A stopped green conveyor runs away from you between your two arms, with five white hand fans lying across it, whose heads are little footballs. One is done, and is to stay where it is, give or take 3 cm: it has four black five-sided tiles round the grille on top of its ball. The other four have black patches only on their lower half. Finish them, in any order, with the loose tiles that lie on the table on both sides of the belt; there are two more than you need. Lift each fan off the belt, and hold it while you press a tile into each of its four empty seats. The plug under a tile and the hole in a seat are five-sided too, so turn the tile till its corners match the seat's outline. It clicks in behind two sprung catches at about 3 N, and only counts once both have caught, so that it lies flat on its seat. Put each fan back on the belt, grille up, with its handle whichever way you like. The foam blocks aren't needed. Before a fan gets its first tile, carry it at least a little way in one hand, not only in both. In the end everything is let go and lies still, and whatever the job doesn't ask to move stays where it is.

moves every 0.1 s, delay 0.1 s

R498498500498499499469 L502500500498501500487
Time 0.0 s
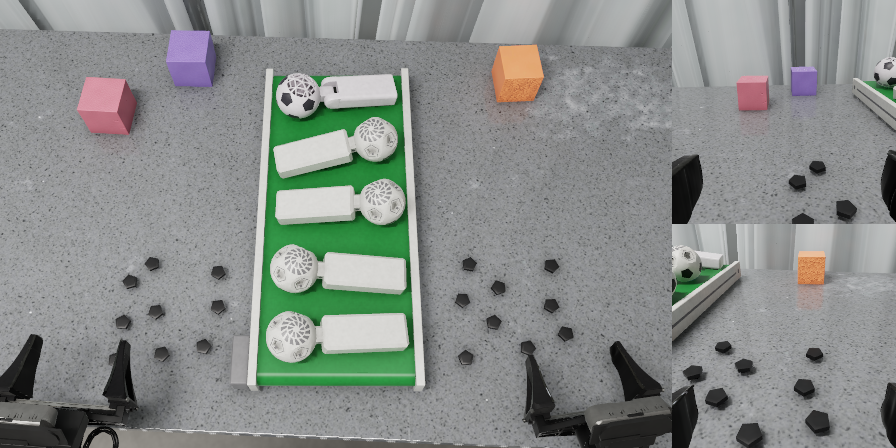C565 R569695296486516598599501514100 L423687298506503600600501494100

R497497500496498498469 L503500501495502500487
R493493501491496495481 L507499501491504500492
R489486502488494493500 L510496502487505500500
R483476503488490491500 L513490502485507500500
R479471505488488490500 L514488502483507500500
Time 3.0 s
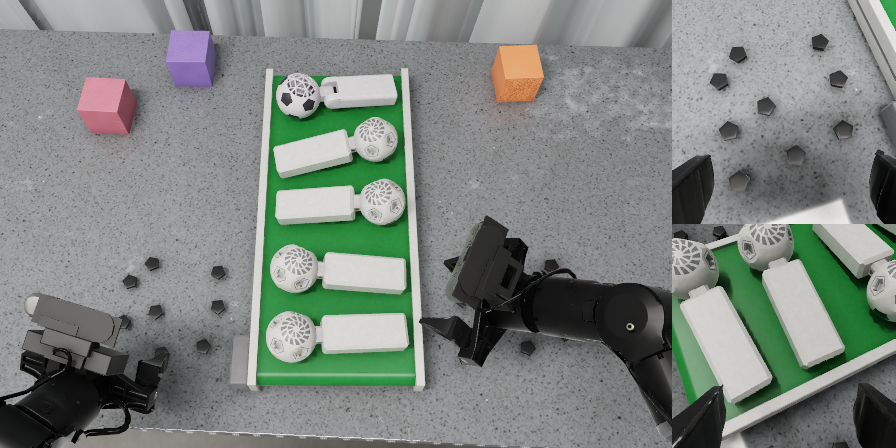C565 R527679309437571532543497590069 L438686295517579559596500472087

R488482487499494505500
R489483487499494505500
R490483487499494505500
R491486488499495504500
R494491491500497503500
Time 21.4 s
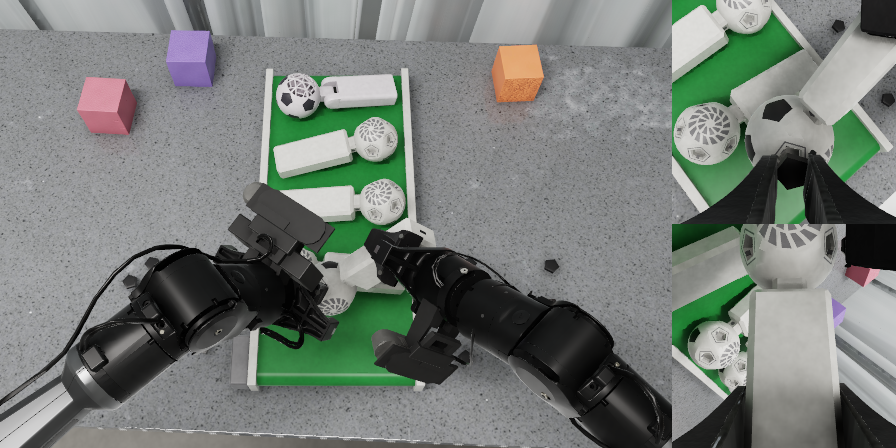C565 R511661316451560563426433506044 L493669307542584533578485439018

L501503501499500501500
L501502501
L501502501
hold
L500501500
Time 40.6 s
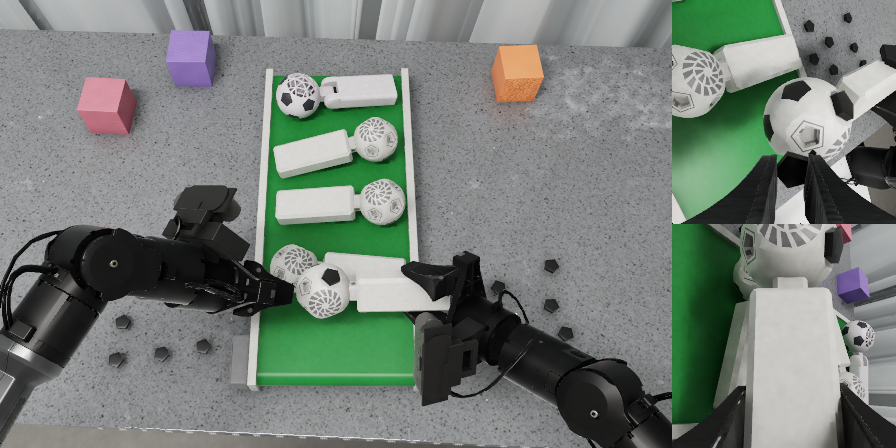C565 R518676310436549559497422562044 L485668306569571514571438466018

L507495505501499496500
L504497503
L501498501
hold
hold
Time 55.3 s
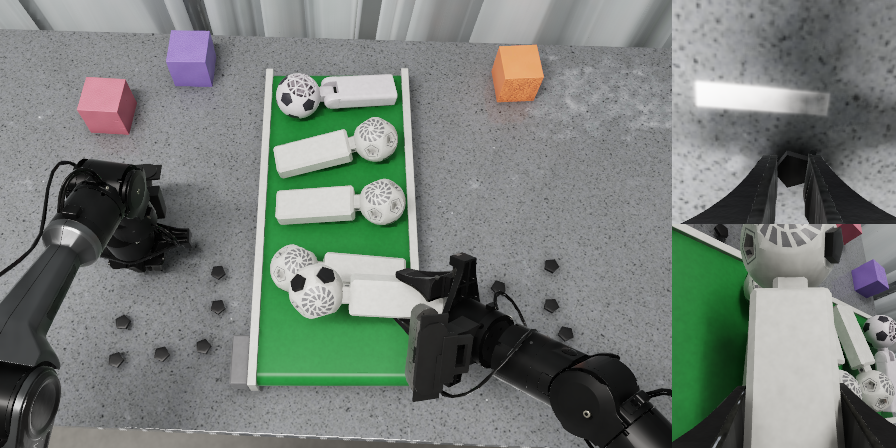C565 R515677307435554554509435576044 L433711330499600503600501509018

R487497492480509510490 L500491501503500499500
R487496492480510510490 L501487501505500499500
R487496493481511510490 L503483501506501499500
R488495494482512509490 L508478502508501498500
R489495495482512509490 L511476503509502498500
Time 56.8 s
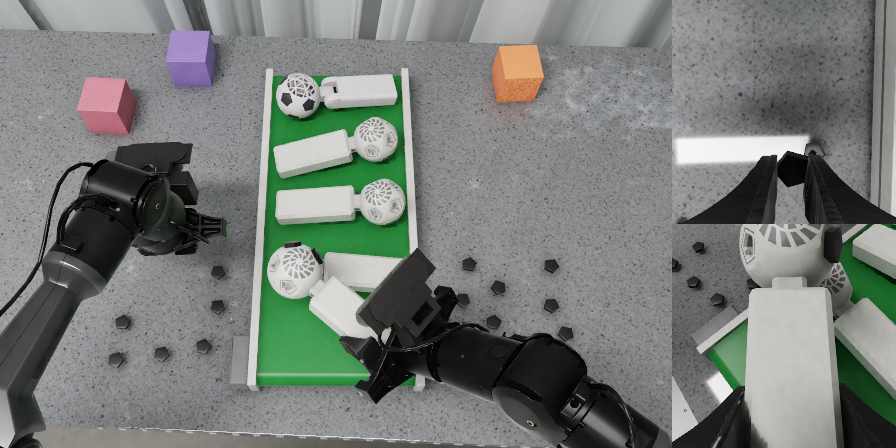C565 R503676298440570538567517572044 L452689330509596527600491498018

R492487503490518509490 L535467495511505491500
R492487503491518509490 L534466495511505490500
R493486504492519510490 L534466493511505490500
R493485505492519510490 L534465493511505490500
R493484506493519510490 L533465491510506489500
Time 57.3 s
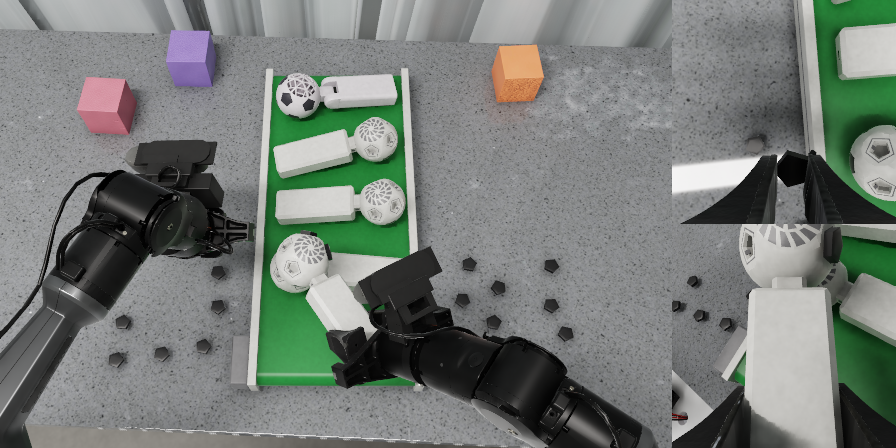C565 R500675297443572540580538546044 L464679327519592535598484491018

R493483506494519510490 L532464490510506489500
R494483507495517510490 L531464489510506488500
R495483507497516509490 L532464488510506488500
R496484507500512507490 L530464488510506488500
R498485508502509505490 L529465488509506488500
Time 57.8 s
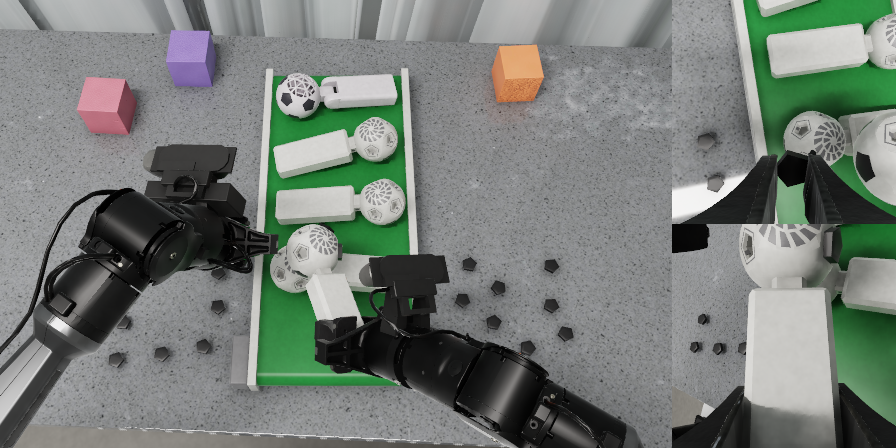C565 R498673297446572543583552519044 L474668321529587540595476483018

R499486507504504503490 L526467488508505488500
R500487507506501501490 L524469489508505489500
R500488507507500500490 L519476494507504491500
R500489506507500500490 L518479497506503491500
R501489507507500500490 L518481498506503492500
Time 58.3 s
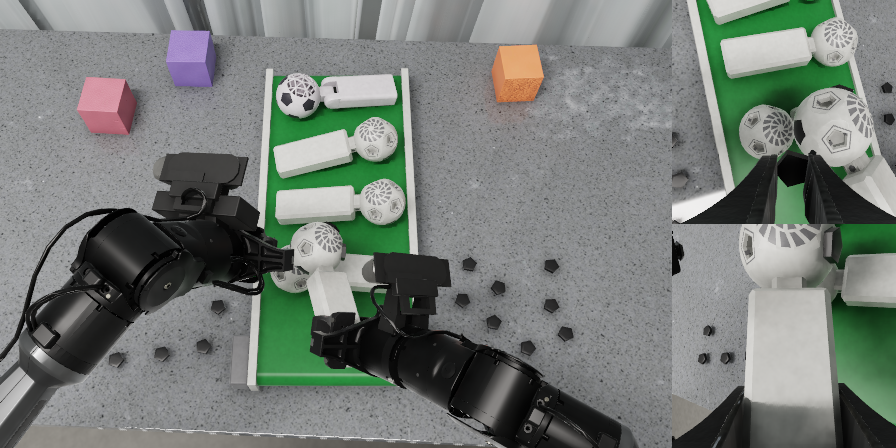C565 R497672298446572544583554514044 L479662316537583542593470477018

R501490506506499501490 L520482498505503492500
R500492504504499501490 L520483499505504492500
R500493502503499501490 L518488502504503493500
R500495501 L517492505503503495500
R500496500 L516493506504502495500
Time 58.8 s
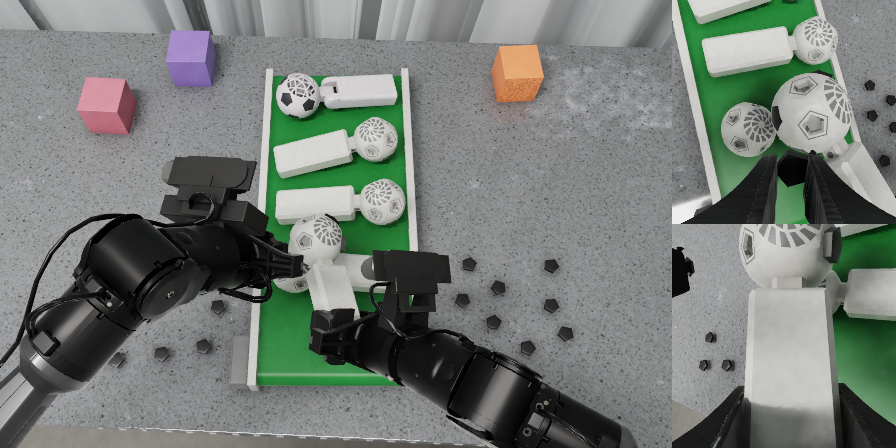C565 R497670299446570547583553516044 L482660314540582542591468475018

R500497500 L516495507503502496500
R501498500 L516497508503502496500
L515497509503502496500
L514495508503502495500
L513493507504502495500
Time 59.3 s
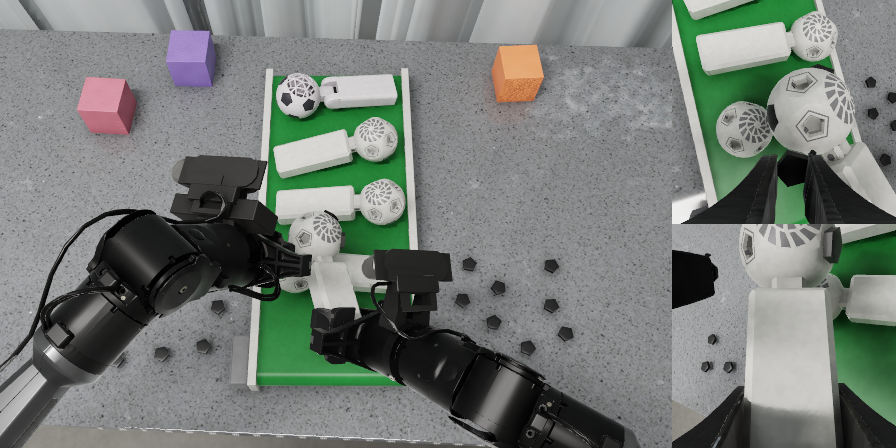C565 R497669299446569548583553518044 L484662315539583540592469476018

L512491507504502495500
L512491507505501495500
L512491507505501495500
L511491506504501495500
L510492506504501495500
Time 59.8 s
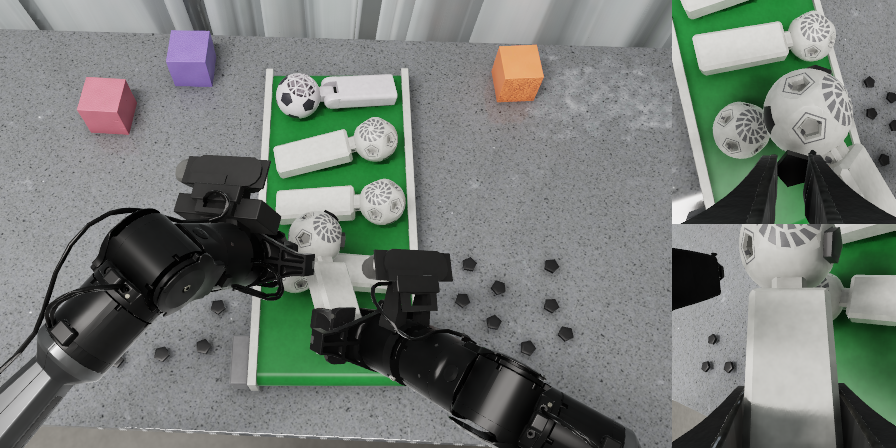C565 R497669299445569548583553518044 L485661315540582541591468475018

L507494505503501496500
L505496502502501498500
L502498501
hold
hold
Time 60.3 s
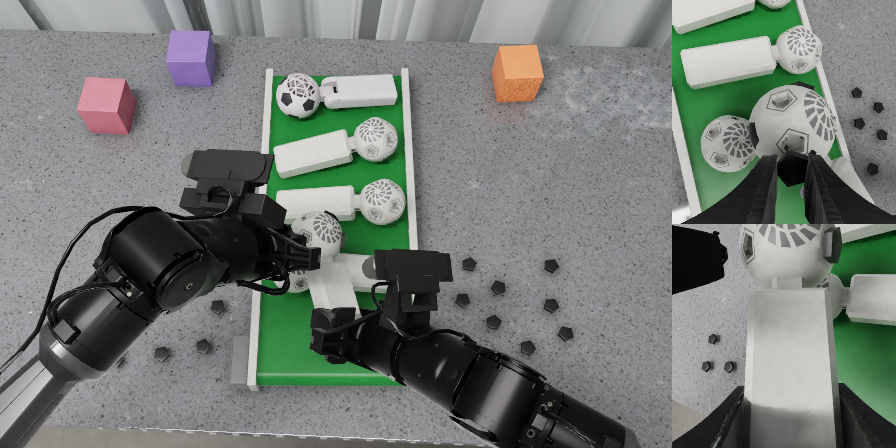C565 R497669299445569548583553518044 L487660316543580542590466474018

hold
L501500502501501500500
L502500504501502501500
L503502504
L502503503
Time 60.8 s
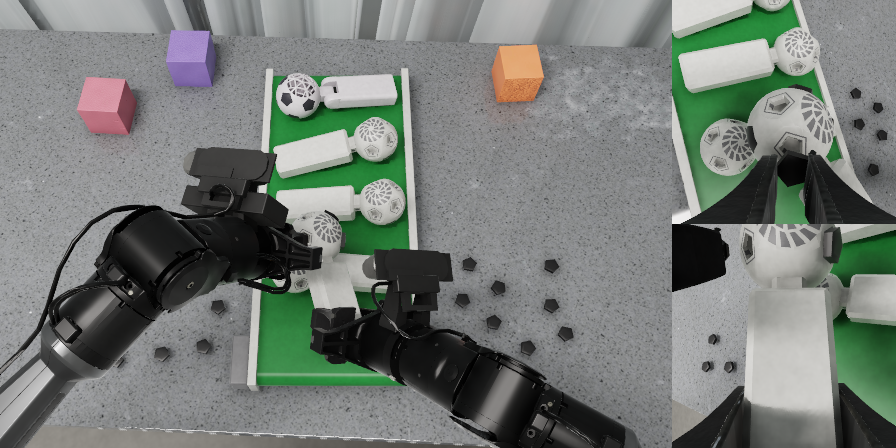C565 R497669299445569548583553518044 L488660317543580542590467471018

L501504502
L501504501499500501500
L501505501
L501505501
L501504501
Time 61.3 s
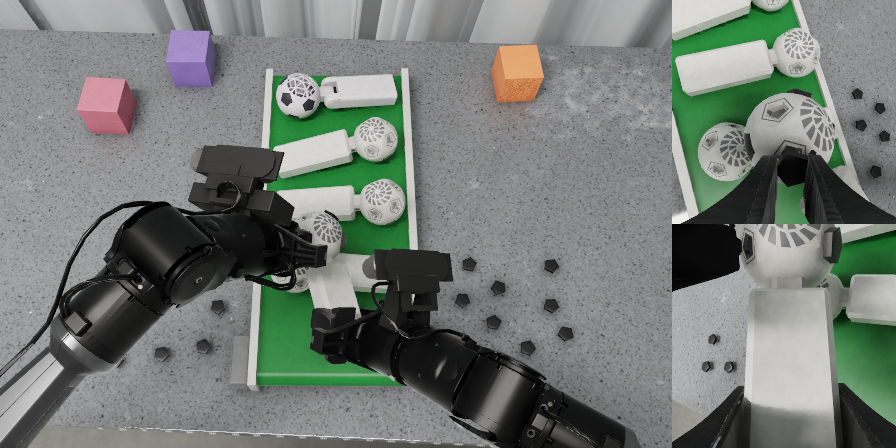C565 R497669299445569548583553518044 L489662318543580542590467471018

L501503501499500501500
L501502500
L500502500
hold
L499501499
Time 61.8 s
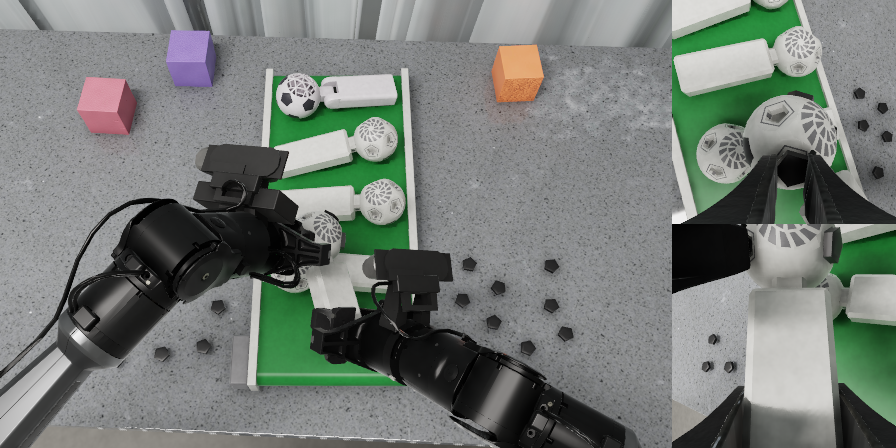C565 R497669299445569548583553518044 L489663318542581541590467472018

hold
L500502500
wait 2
L500502500499500501500
L500502500
L500502500
L500501500
L501502500
L502504501499500501500
L502505502
L503506502498500502500
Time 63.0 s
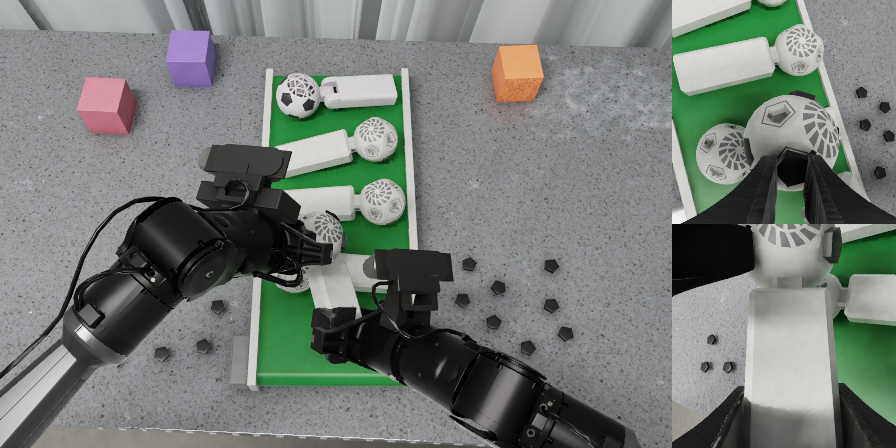C565 R498670299446569548583553517044 L489664319542581540590468472018

R499499499 L503506502
R498498499 L503506502
R498498499 L502505501
R498497500 L501504501
R498497500 L501504501
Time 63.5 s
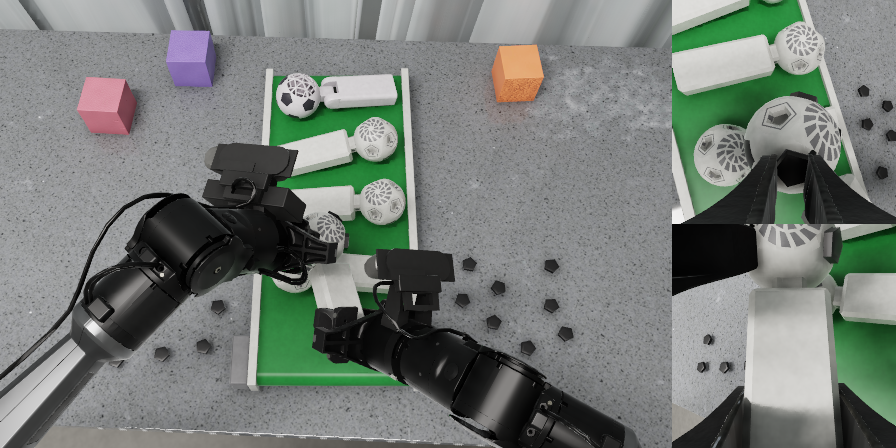C565 R498670299447570547583553516044 L490665319541582539591468472018

R498497500 L501504501
R498497500 L501504501
R498497500 L501504501
R498498500 L501503501
R498498500 L501503501
R498497500 L500503501
R498497500 L500502501
R498498500 L500502501
R498498500 L500502501
R498498500 L498499499500499500514
R498497500 L497496498
L496494497501500499506
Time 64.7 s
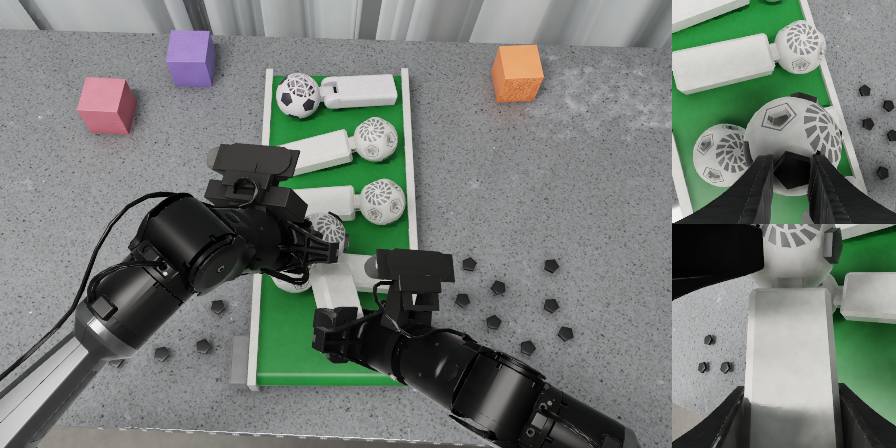C565 R498670299446570547583553516044 L490665319541583539591468473030

L496493496
L494490495502500498500
L493488494503500498500
L493489494502500498500
L495490496
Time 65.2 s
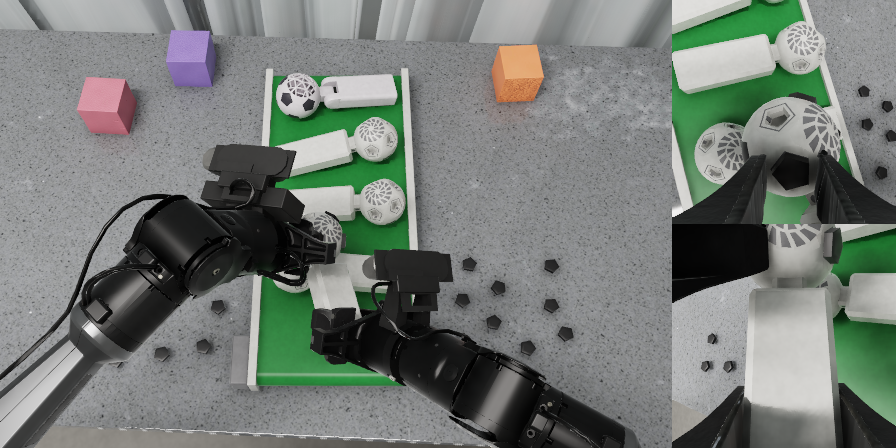C565 R497669299445569547583553518044 L490664319541582540591468472029

R502502501 L496492496
R502503501 L496493496
R502503501 L496492496
R502502501 L496493496
R502503500 L497494497
R503504500 L498495497
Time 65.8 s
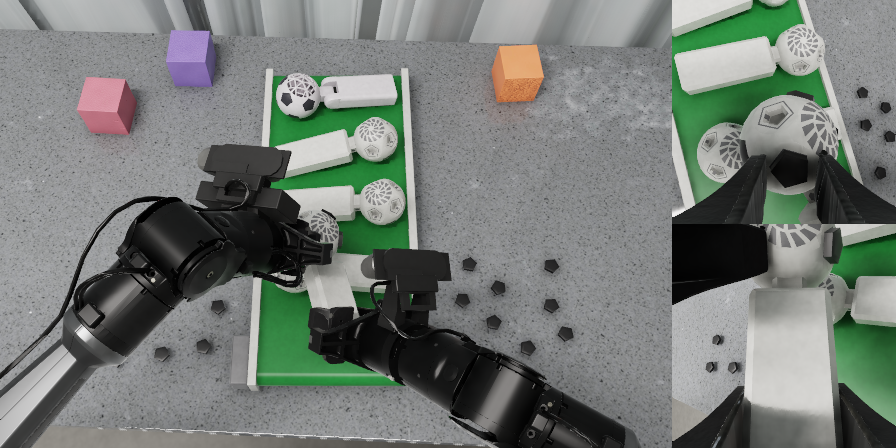C565 R496668299444568548582554519044 L489663318542581541590468472029

R504504500 L499497498
R504505499 L499498499
R503505499
R503504499
R503504499
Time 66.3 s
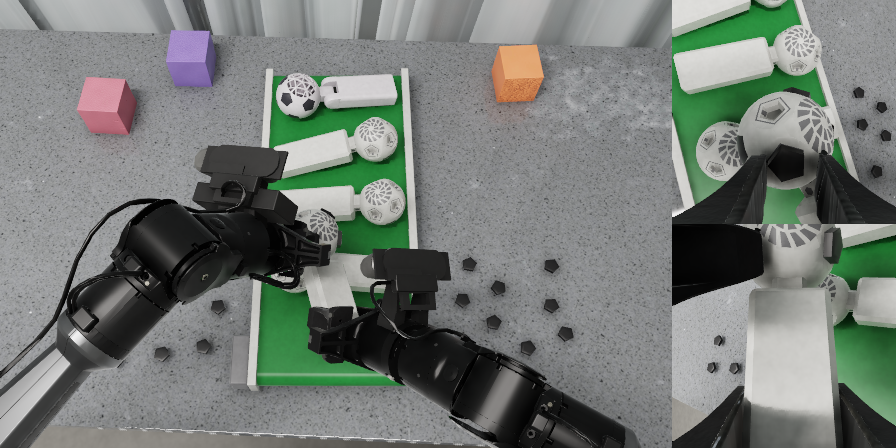C565 R496669299444568548582554518044 L489662318542581541590467472029

R502504499
R501503500
R501502500
hold
hold
hold
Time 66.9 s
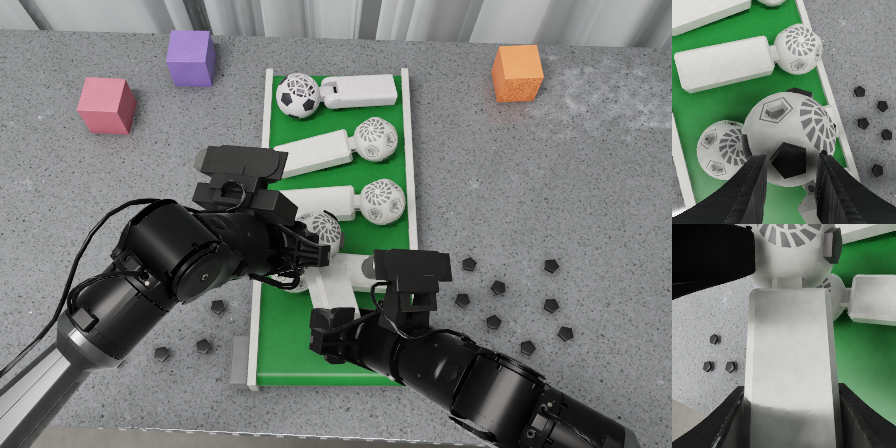C565 R497669299445569548583553518044 L489662318542581541590467472029

hold
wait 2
L500500500500500500477
L500501499500500500477
L500502499500500500489
L501503500
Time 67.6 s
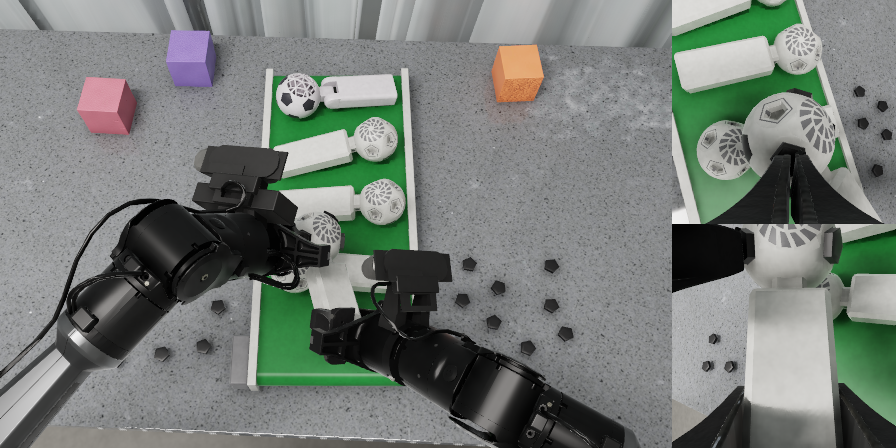C565 R497669299445569547583553518044 L489662318542581541590467472003

L502506502499500501500
L504508503
L504508503498500502500
L505510504
L506512505498500502500
L505509503
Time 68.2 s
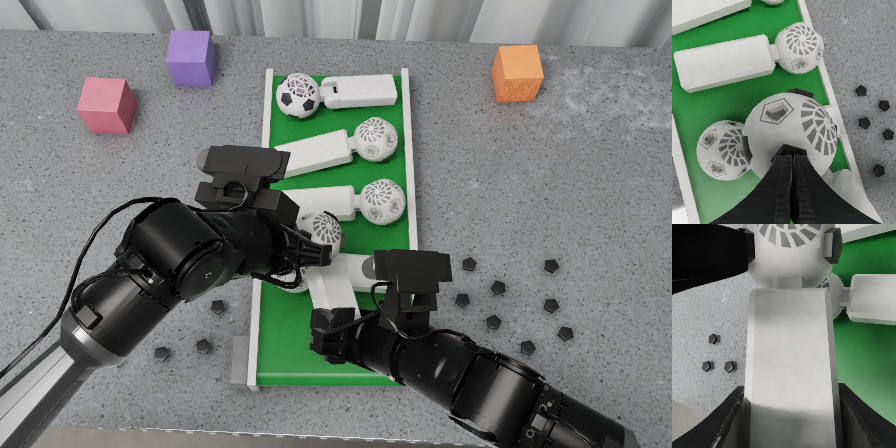C565 R497670299446569547583553517044 L489663318541582540591468472003

L504507503
R498498500 L504506502
R498498500 L504506502
R498498500 L504506502
R499498500 L504506502
R498498500 L504505502
R498497500 L503504502
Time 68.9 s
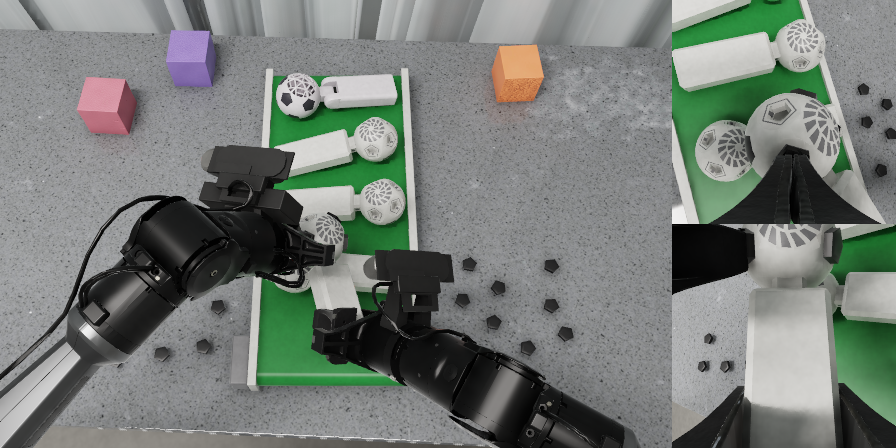C565 R498670299447570547584553516044 L490664318541582539591468472003

R497497500 L502503501
R497497500 L501502501
R497496500 L500502501
R497497500 L500502500
R497497500
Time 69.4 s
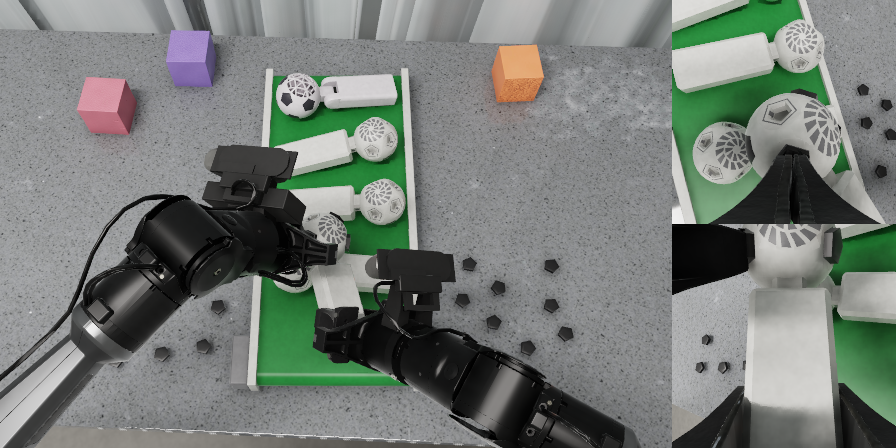C565 R498670299447570547584552516044 L490665319541582539591468472003

R497497500
R497497500
R498497500
R498497500
R498497500
R498497500 L497495498501500499500
R498497500 L494489495502500498500
R498497500 L489478491504500496500
R499498500 L485468487507499494500
L480471489507499495535
R505506499498502498490 L478476492506498496535
R508511499496503496490 L473492500503497501522
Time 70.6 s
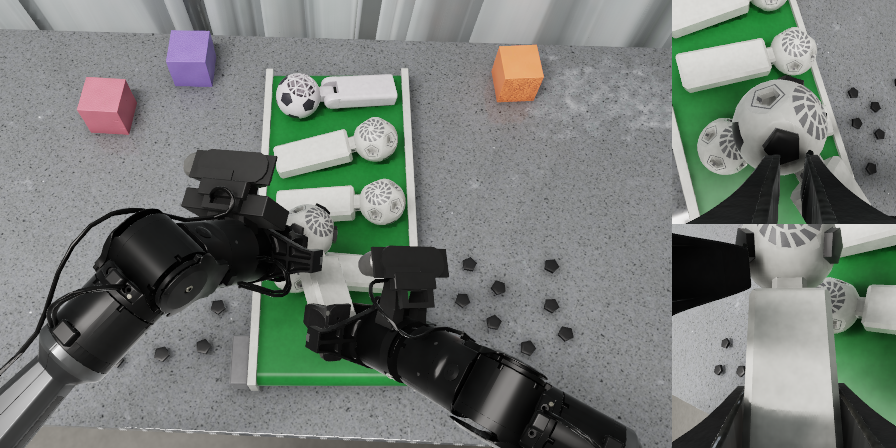C565 R495667300442566549581555521044 L486659315544579543589465472033

R508511499496503496490 L469505508501496505505
R507510499497502497490 L466515512499496508500
R504507499498502498490 L464520512498496510500
R502505500 L465521511498497510500
R502503500 L468524510496498511500
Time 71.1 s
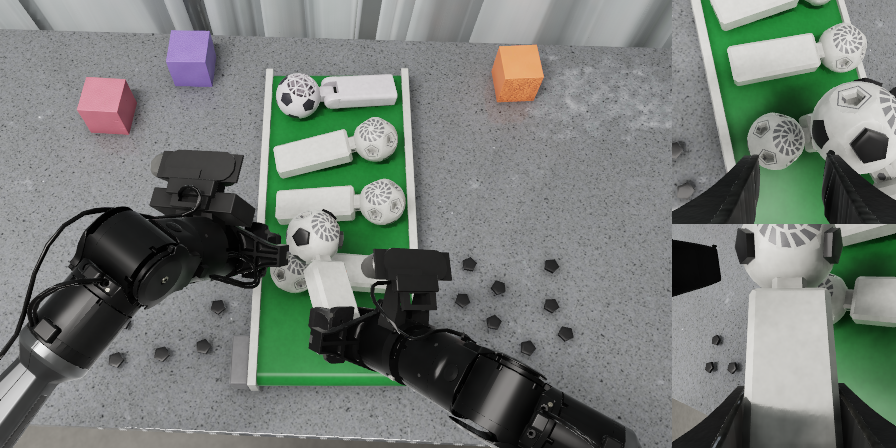C565 R497669299445569548582554517044 L475667320534584543594473478037

R502502501 L470527511494499512500
L472530511493499512500
L475535510491500512500
L477537509490500512500
L479537509489501512500
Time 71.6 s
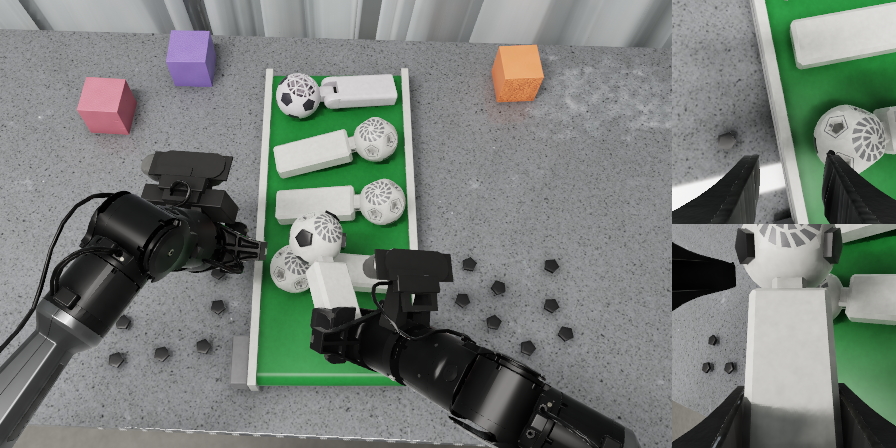C565 R497669299446569548583554517044 L466681324521592534597484482037

L480537508488502512500
L481537506488502512500
L481536504488503511500
L482533501488502510500
L483527499489502509500
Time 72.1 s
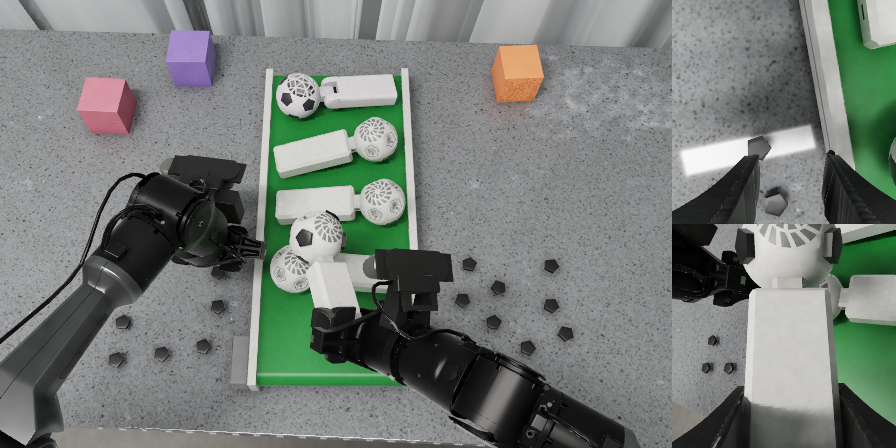C565 R497669299446569548583553517044 L461699328510598518598494481037

L485521497490501508500
L487513496493501506500
L488509494493501505500
L489506494494501504500
L490505494494500504500
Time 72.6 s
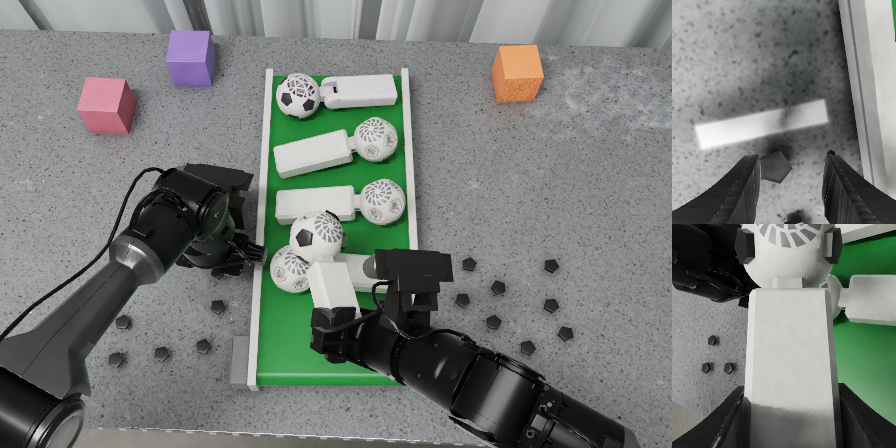C565 R497669299446569548583553517044 L459708329504599510598498480037

L491501493495500503500
L491497493497500503500
L492494493498500502500
L492493493498500502500
L492492493498500502500
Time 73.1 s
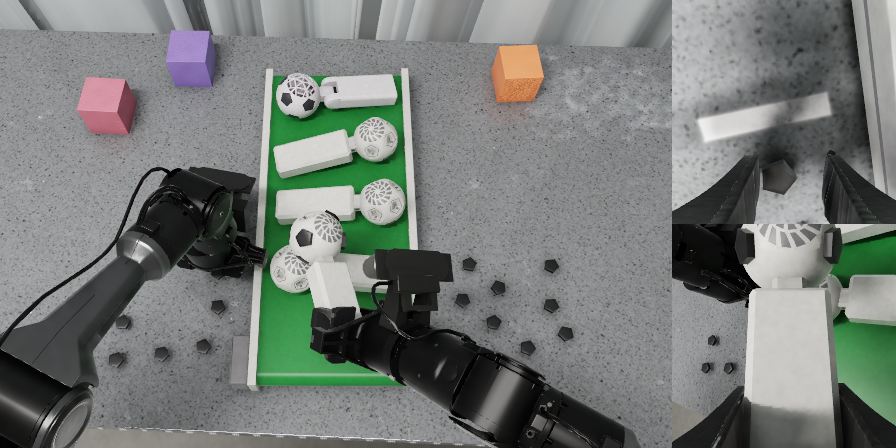C565 R497669299446569548583553517044 L459710329503600507598499480037

L492495493497500503500
L492498494496500503500
L494499495497500502500
L495502496496500502500
L496505496496500502500
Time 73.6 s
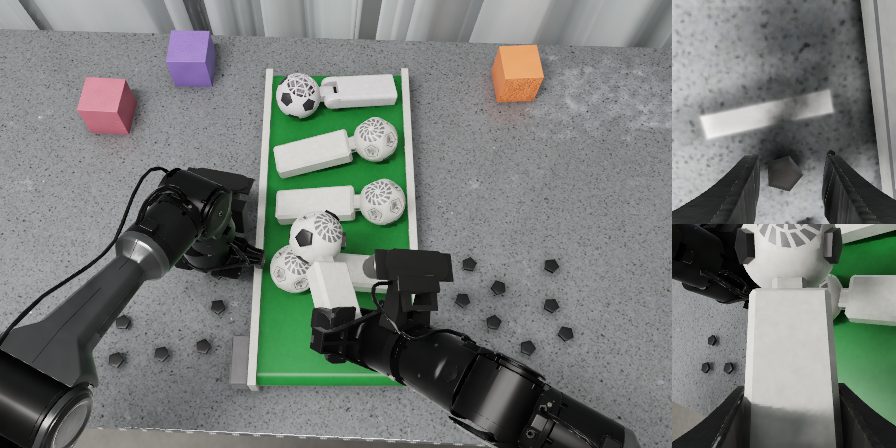C565 R497669299446569548583553517044 L458710328502600506598500479037

L496504496496500502500
L497501496497500502500
L497499496
L497498496
L497497497
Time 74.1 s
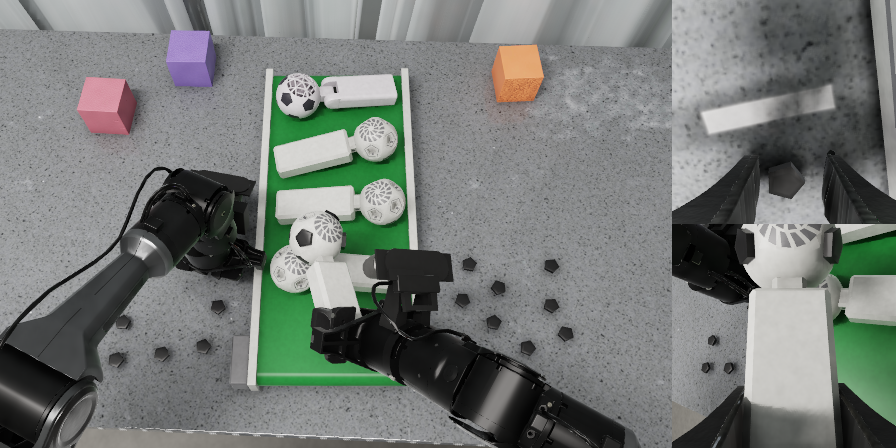C565 R497669299446569548583553517044 L458712328501600505598500479037

L497497497
L497497497
L498498498
hold
hold
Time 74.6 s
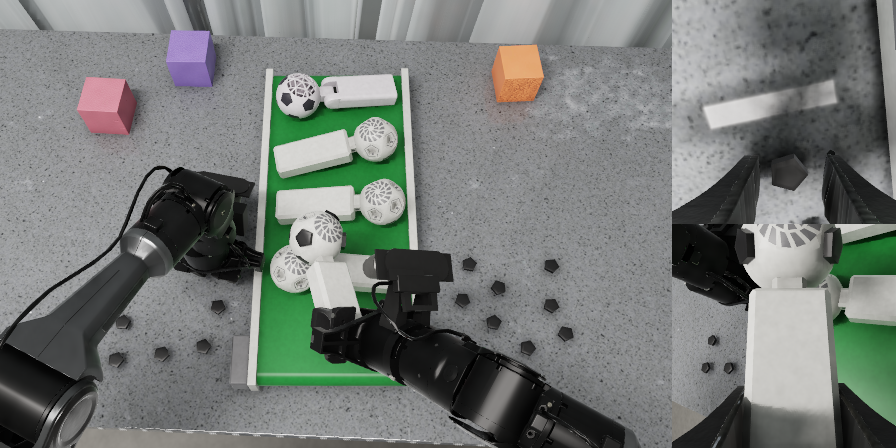C565 R497669299446569548583553517044 L457711327500600503598501479037

hold
L500499501500499500476
L500499500500500500476
L500499500500500500487
hold
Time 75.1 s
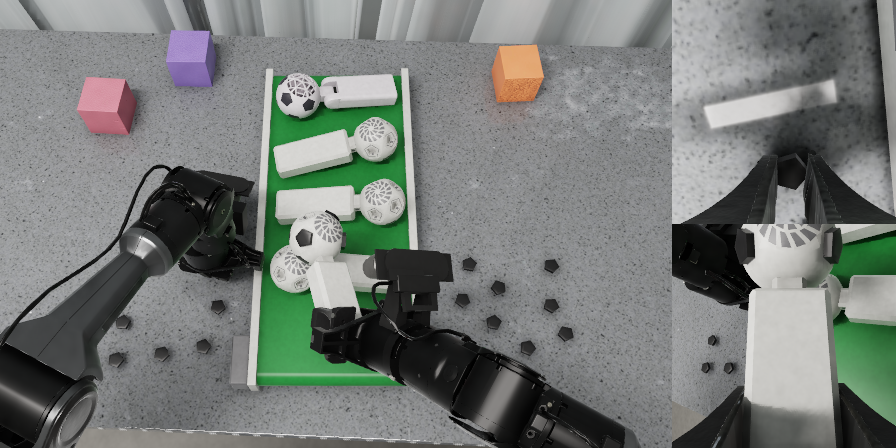C565 R497669299446569548583553517044 L457711327500600503598501479018

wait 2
R501502499501497499490 L500500500500500500506
R503505498501495498490
R507508497502490497490
R509509498503487497490
R510509498505484497490
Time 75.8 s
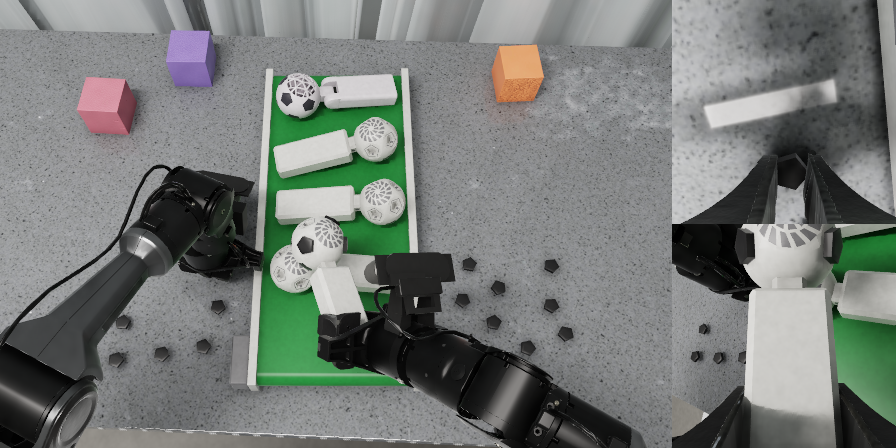C565 R500672298445571544583548526044 L457711327500600502598501479018

R510508498506483498490
R509507499508483500490 L500494500502500499500
R507505499509483501490 L501488501504500498500
R505503500511484503490 L504480500506499495500
R504502500511485503490 L507475498507498492500
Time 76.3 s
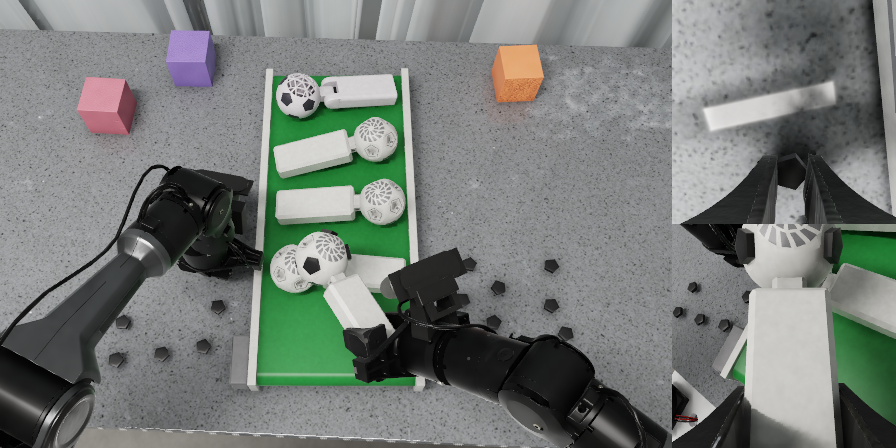C565 R506677297439569538576539552044 L457709328501600505598500479018

R502502501512486504490 L513471496507497489500
R501502502513487504490 L517470494506496487500
R501503503513489505490 L523470492505496484500
R501504504514490505490 L527469491505495482500
R502504505514492504490 L529466490505495480500
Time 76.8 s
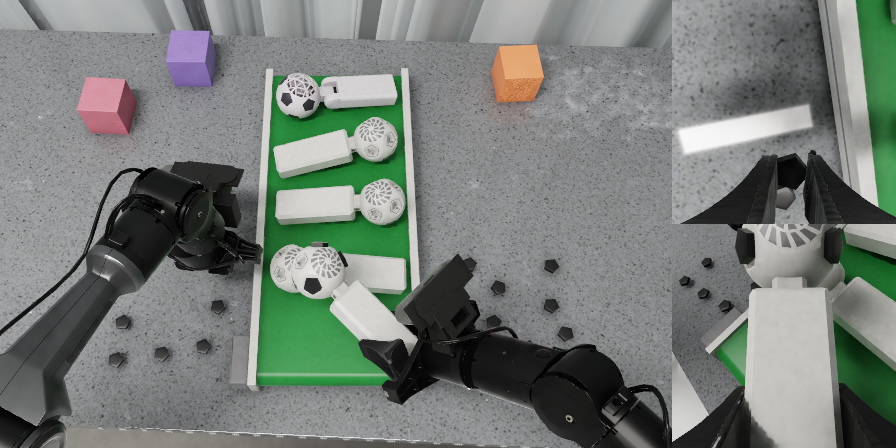C565 R509679297430561537562524575044 L462697325515598513598487484018

R503504506514493504490 L531464490505496479500
R504504507512496503490 L531463490505496479500
R504504507511498503490 L532461490505497478500
R503503506506500504490 L531459489505497478500
R502502505503500504490 L532458488505497477500
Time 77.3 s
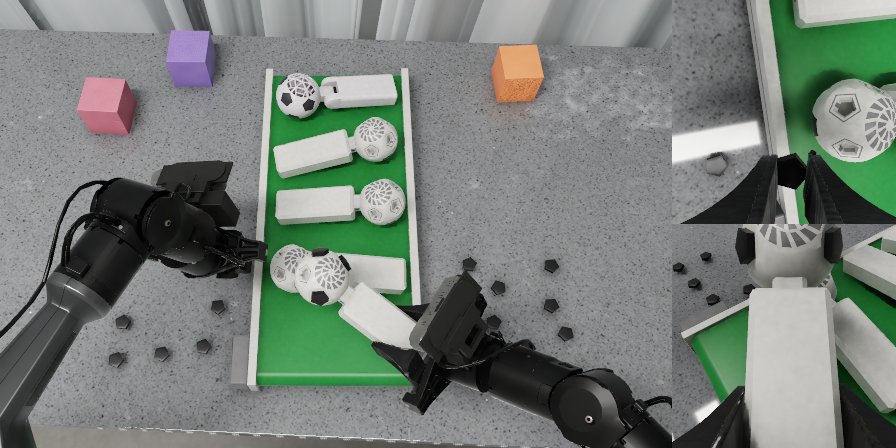C565 R513682300428553544554504584044 L470683320536591519593466488018

R499501503499501505490 L525470493504498483500
R496500500496501505490 L525469493504498482500
R495500499494501506490 L527466492504499481500
R494500498493501506490 L525470494503499483500
R494500497493501506490 L524469494503499483500
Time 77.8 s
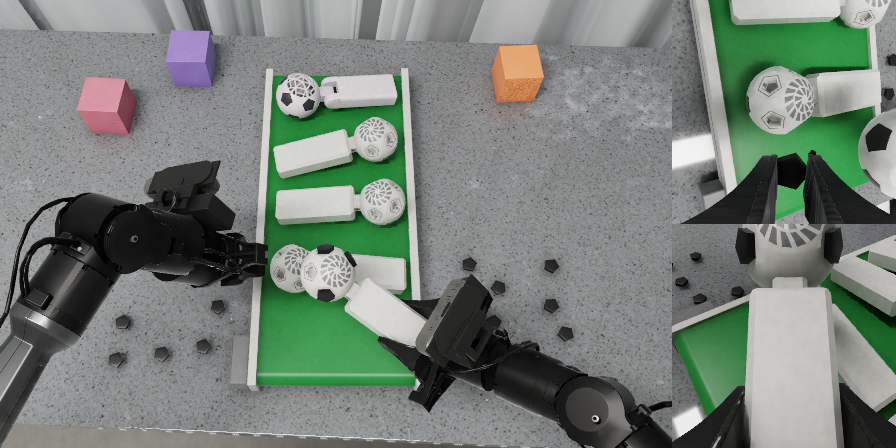C565 R514682301428551547554499584044 L476672314551583522586451488018

R494500497493501505490 L523470494503499483500
R495501497493501504490 L521474496503499485500
R496501497494500503490 L522476497502499486500
R496501498496500502490 L523479498502500487500
R497501499 L522482500502500488500
